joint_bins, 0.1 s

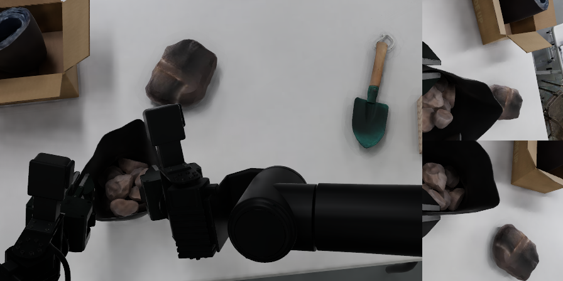R joints -76 -16 102 -93 -126 6 -57, 458 104 146, 47 25 -85, 24 -96 -14, 5. L joints -1 30 -2 -131 58 74 33, 442 220 165, 68 -11 -72, -21 -98 -5, 9. Camera 217 37 1031, 31 -1 -95, -4 -100 0

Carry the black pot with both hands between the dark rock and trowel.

123 124 126 130 123 136 129 0 116 118 129 134 133 140 136 0
